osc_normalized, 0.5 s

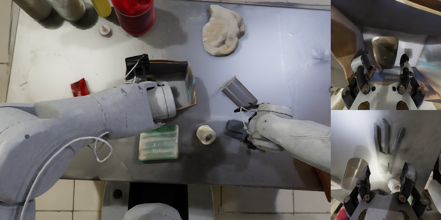R 306 -300 66, -4 -19 -98, -98 19 0, 87. L 434 42 59, 30 8 -95, 25 -97 -1, 81. Camera 299 2 861, 9 -2 -100, 2 -100 2

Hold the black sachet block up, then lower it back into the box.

[0.000, 0.000, 0.000, 0.000, 0.000, 0.000, -0.45, -0.001, 0.000, -0.072, -0.003, 0.003, 0.003, -0.34]
